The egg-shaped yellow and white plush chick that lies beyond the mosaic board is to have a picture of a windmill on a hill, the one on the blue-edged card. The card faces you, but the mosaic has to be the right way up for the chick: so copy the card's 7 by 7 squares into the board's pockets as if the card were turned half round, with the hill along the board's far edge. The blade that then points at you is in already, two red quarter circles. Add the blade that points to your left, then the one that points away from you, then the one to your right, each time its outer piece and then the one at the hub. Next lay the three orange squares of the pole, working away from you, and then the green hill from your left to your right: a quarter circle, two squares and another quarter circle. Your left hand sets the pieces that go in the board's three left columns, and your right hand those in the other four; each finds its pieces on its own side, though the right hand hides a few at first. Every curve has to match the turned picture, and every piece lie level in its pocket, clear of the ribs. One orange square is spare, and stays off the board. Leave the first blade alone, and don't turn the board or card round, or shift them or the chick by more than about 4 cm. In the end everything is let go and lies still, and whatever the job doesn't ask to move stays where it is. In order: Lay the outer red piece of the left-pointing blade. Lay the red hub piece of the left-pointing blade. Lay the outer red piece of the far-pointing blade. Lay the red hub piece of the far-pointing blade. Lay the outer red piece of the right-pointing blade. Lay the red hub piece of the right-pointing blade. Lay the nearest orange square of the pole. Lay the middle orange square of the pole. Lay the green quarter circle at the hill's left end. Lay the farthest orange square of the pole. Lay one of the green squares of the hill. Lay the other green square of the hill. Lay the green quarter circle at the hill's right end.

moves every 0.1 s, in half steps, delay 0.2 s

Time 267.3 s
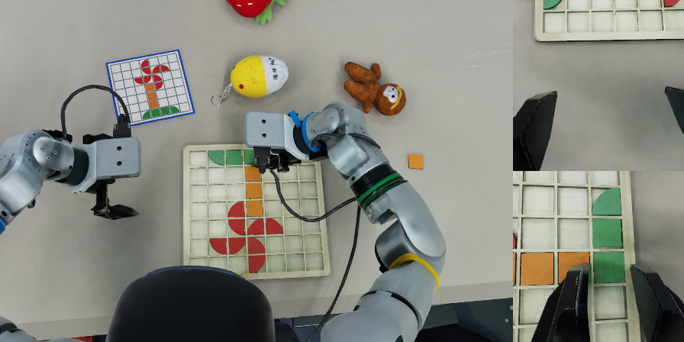C569 R513712337441580508498488599032e559670290 L469704320557582508508504400081e422657275

R567482482502578506508
R575480482504588508500
R585482481506596508500
R589478483506598506500
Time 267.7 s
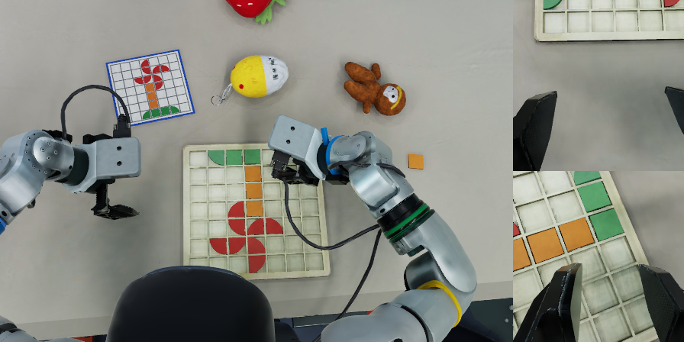C569 R523711333447579530536490593045e567672281 L469704320557582508508504400081e422657275

R585478485506590502500
R581482485506580500500
R577490483504570498500
R571496480502562498500
